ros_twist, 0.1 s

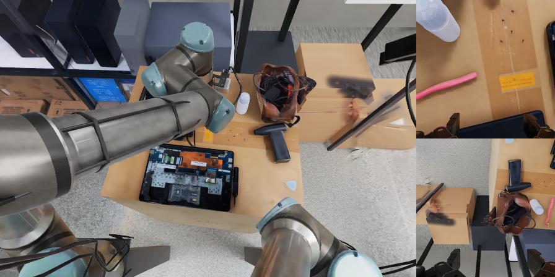R 377 -365 445, 50 -2 -86, 1 100 -1, 88. L 500 19 73, 0 0 -100, -96 27 0, 83. Camera 73 -8 769, 41 0 -91, 1 -100 0

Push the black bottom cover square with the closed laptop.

right_twist: {linear: {x: 0.000, y: 0.000, z: 0.000}, angular: {x: 0.00, y: 0.00, z: 0.00}}
right_gripper: {position: 0.088}
left_twist: {linear: {x: 0.004, y: 0.001, z: 0.001}, angular: {x: 0.04, y: 0.00, z: -0.03}}
left_gripper: {position: 0.087}
